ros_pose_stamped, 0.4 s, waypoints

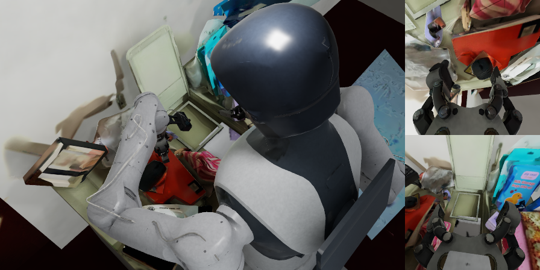R 357 -247 237, 96 14 -24, 14 -99 -2, 121. L 415 32 165, 1 -4 -100, -95 31 -2, 83. Camera -123 400 1319, 35 -38 -86, -73 -69 0
right_pose: {position: {x: 0.3574, y: -0.2472, z: 0.2373}, orientation: {x: -0.787, y: -0.049, z: -0.613, w: 0.048}}
right_gripper: {position: 0.1206}
left_pose: {position: {x: 0.4152, y: 0.0325, z: 0.1645}, orientation: {x: 0.587, y: -0.809, z: 0.020, w: 0.009}}
left_gripper: {position: 0.0829}

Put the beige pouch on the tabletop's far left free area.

left_pose: {position: {x: 0.4163, y: -0.0127, z: 0.1497}, orientation: {x: 0.524, y: -0.851, z: -0.012, w: -0.023}}
left_gripper: {position: 0.0724}
